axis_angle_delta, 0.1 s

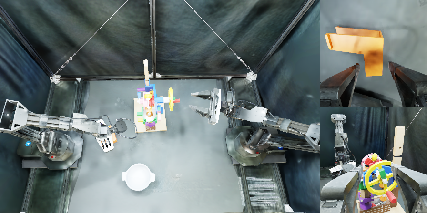R 119 -158 310, 20 96 21, 98 -21 3, 44. L 28 242 57, 7 3 -100, -90 -42 -7, 47. Camera -251 -6 1043, 43 -2 -90, -2 -100 2

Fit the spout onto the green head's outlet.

right position: 0.0 -0.1 0.2; rotation: 0.54 0.78 -0.31 0.2; gripper: 4.5
left position: 0.1 0.2 -1.6; rotation: 0.78 -0.42 0.47 0.7; gripper: 4.8
